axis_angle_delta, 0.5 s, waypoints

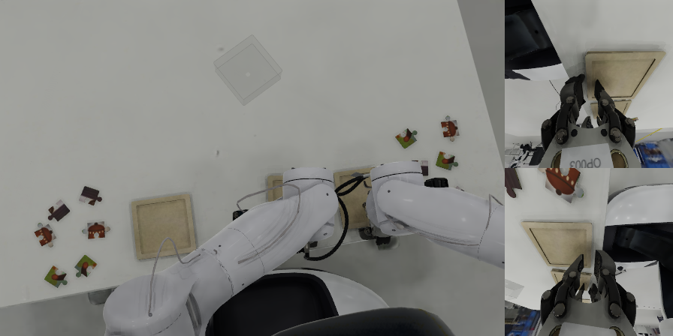R 330 -199 25, 3 0 -100, -100 3 -3, 19. L 341 -66 19, 0 0 -100, 99 -16 0, 16. Camera 131 59 1392, 24 -4 -97, -18 -98 0

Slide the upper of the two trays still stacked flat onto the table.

right position: 0.1 -0.1 0.1; rotation: -0.72 -0.32 -0.62 0.2; gripper: 4.1
left position: 0.1 0.0 0.0; gripper: 1.1
